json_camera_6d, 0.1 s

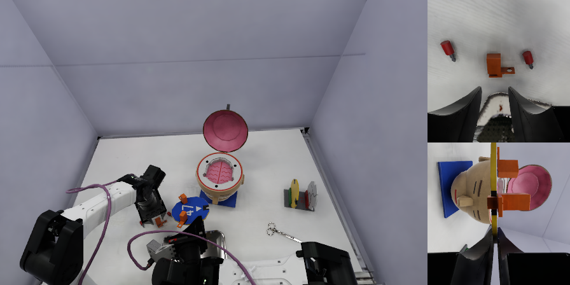R -51 245 675, -20 -50 84, -8 -85 -53, 5. L -222 291 834, -5 52 85, 88 -38 29, 37. Camera 878, -2 -65 -76
{"right": {"position": [-0.051, 0.245, 0.675], "rotation": [-0.977, 0.169, -0.127, -0.078, -0.846, -0.527], "gripper": 0.005}, "left": {"position": [-0.222, 0.291, 0.834], "rotation": [-0.471, -0.764, 0.441, 0.881, -0.376, 0.288], "gripper": 0.037}}

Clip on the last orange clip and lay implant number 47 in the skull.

{"right": {"position": [-0.051, 0.245, 0.675], "rotation": [-0.977, 0.169, -0.127, -0.078, -0.846, -0.527], "gripper": 0.000}, "left": {"position": [-0.222, 0.301, 0.834], "rotation": [-0.454, -0.644, 0.616, 0.890, -0.367, 0.271], "gripper": 0.036}}
